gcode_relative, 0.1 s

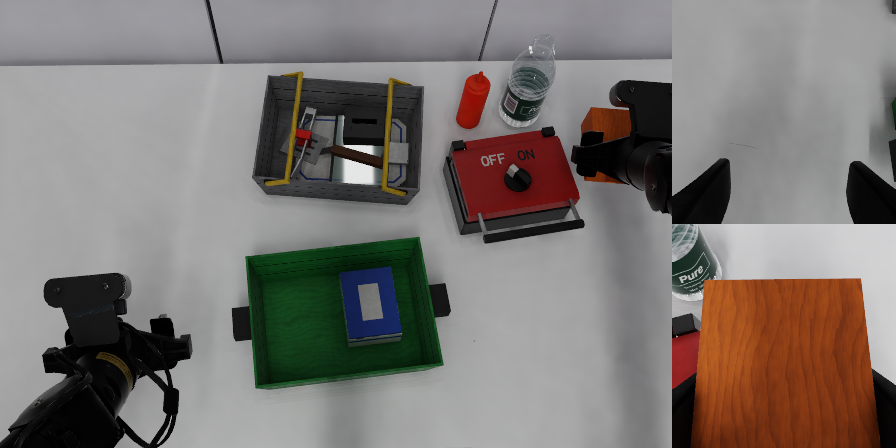R 499 -338 121, 63 -5 -77, -9 -100 -1, 70. L 254 247 149, 61 5 -79, 10 -100 1, 59. Camera 17 24 924, 43 0 -90, 0 -100 0

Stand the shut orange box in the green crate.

T1 G91 G1 X-7.6 Y13.9 Z7.1 A-0.2 B-0.1 C0.4 S29.3
T2 G91 G1 X0.0 Y0.0 Z0.0 A0.0 B0.0 C0.0 S59.9
